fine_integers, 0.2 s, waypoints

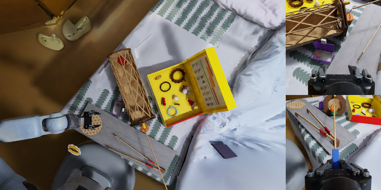R 185 -441 157, 49 53 -69, 77 -64 5, 18. L 390 137 153, 26 -45 -85, -87 -49 0, 60. Camera 570 -40 1460, 5 3 -100, 49 -87 0
18517,-44127,15726,-23881,-11434,-10499,1800,38951,13735,15326,24105,-14051,6803,5974

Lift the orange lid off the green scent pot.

19007,-44999,16226,-22660,-13146,-9780,0,36160,12170,16326,23204,-15380,6266,7212
